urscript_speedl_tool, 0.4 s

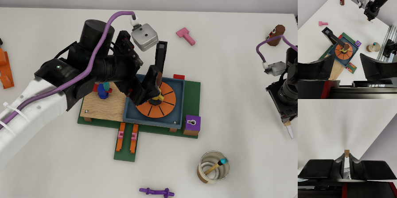R 434 806 349, 21 97 13, 94 -24 25, 15. L 21 641 374, 77 51 38, 52 -17 -84, 91. Camera 863, 4 90 44, 100 -4 0

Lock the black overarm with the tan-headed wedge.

speedl(in_tool([0.074, -0.044, -0.031, -0.01, 0.43, 0.57]), a=5) # right
rq_move(255) # right
speedl(in_tool([0.000, 0.000, 0.000, 0.00, 0.00, 0.00]), a=5) # left
rq_move(0) # left
